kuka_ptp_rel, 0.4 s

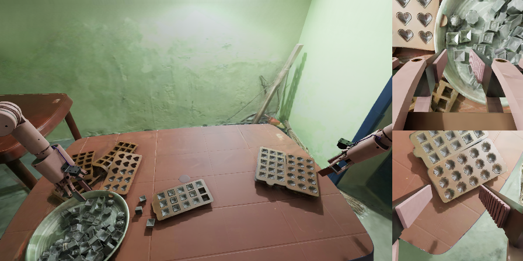R joints -73 43 125 -108 71 120 -20, 500 -442 140, 32 26 -91, 64 -77 1, 69. L joints -118 -41 120 -113 -73 89 38, 450 389 69, -1 -25 -97, -100 5 0, 35. Torso joints 40. Base. Camera 53 2 618, 81 0 -58, 0 -100 0

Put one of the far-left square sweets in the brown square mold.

R: GRIP(68.9)
L: PTP_REL {A1 0.52, A2 -0.09, A3 0.06, A4 0.04, A5 0.39, A6 -0.36, A7 0.08}
L: GRIP(35.0)
